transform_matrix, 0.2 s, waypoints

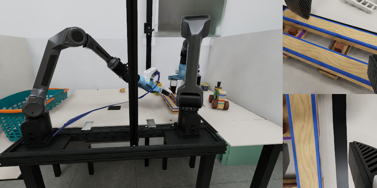R 321 -371 64, 21 1 -98, -6 -100 -2, 58. L 241 -237 90, 36 -81 -47, -92 -40 0, 95. Camera -494 -54 318, 95 -8 -31, -9 -100 0
right matrix: 0.977 -0.057 0.205 0.321 -0.059 -0.998 0.008 -0.371 0.205 -0.020 -0.979 0.064; gripper: 0.058
left matrix: 0.189 -0.915 0.356 0.241 -0.425 -0.403 -0.810 -0.237 0.885 0.002 -0.465 0.090; gripper: 0.095

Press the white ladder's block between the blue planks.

right matrix: 0.974 -0.115 0.195 0.341 -0.117 -0.993 -0.004 -0.402 0.194 -0.019 -0.981 0.070; gripper: 0.060
left matrix: 0.190 -0.914 0.358 0.241 -0.425 -0.405 -0.809 -0.237 0.885 0.001 -0.465 0.090; gripper: 0.096
